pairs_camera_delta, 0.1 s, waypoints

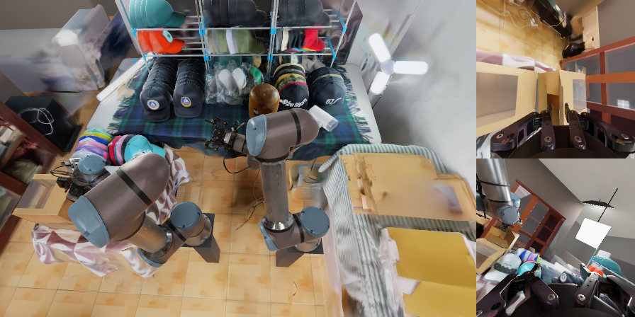R -168 -132 1057, -92 -34 19, 34 -94 -2, 88. L -733 141 1011, -69 39 61, -73 -40 -56, 31. Camera 1073, -3 -53 -85

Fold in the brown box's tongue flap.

R: position x=+0 y=+0 z=+0 rotation rx=-0.1 ry=+0.0 rz=+0.3 | L: position x=+19 y=+10 z=+13 rotation rx=+0.5 ry=-0.4 rz=-0.4 grip=-1
